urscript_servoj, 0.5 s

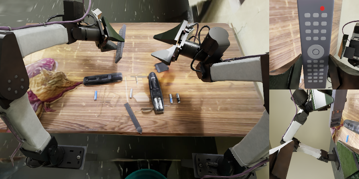R joints 14 111 53 61 -53 91, 390 -49 189, 39 92 3, 2 2 -100, 86. L joints -8 116 82 -8 44 -42, 461 108 123, 43 -76 -49, 0 -54 84, 51. Camera 8 0 594, 44 5 -90, 6 -100 -2
servoj([0.2445, 1.9424, 0.9172, 1.0626, -0.9237, 1.5866]) # right
rq_move(2) # right
servoj([-0.1464, 2.0187, 1.4234, -0.1482, 0.7695, -0.7344]) # left
rq_move(106) # left

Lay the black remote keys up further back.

servoj([0.2307, 1.8966, 0.8801, 1.0231, -0.9277, 1.5752]) # right
rq_move(1) # right
servoj([-0.1999, 2.1421, 1.8016, -0.7210, 0.2023, -0.3524]) # left
rq_move(223) # left
